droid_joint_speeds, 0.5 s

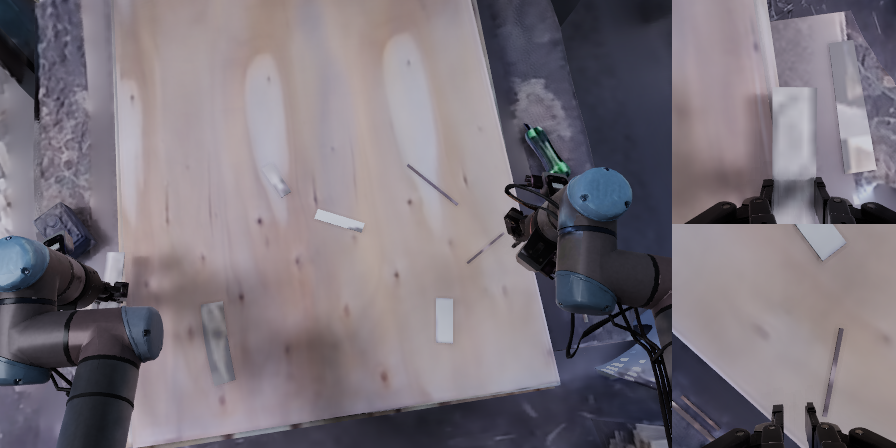R joints 72 -77 100 -113 -90 31, 570 -370 158, 0 0 -100, 75 67 0, 20. L joints 86 -74 98 -113 -90 5, 582 425 147, -1 0 -100, 15 99 0, 35. Camera 392 17 1141, 26 -4 -96, -14 -99 0

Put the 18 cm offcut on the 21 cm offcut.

[0.05, 0.02, -0.02, -0.01, 0.00, 0.11, 0.77, 0.22, 0.16, 0.29, -0.45, 0.00, 0.16, 1.00]
